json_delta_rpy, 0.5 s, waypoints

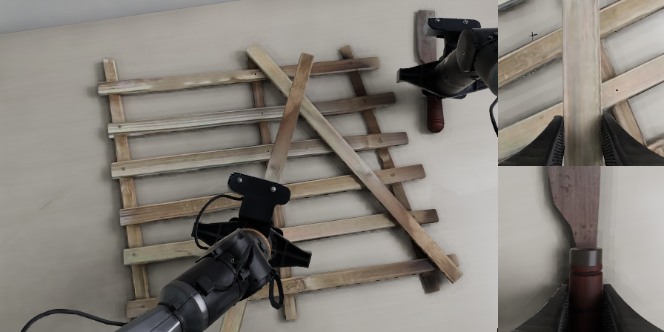R 473 -405 15, 23 -7 -97, -28 -96 0, 23. L 257 -33 85, 33 -17 -93, -45 -89 0, 27. Camera 83 12 873, 34 -7 -94, -19 -98 0

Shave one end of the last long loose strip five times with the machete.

{"right": {"position": {"x": 1.2, "y": -0.1, "z": -1.8}, "rotation": {"roll": 0.0, "pitch": -0.1, "yaw": 0.0}, "grip": 0.47}, "left": {"position": {"x": 0.4, "y": 0.3, "z": -0.4}, "rotation": {"roll": 0.1, "pitch": -0.1, "yaw": 0.0}, "grip": 0.02}}
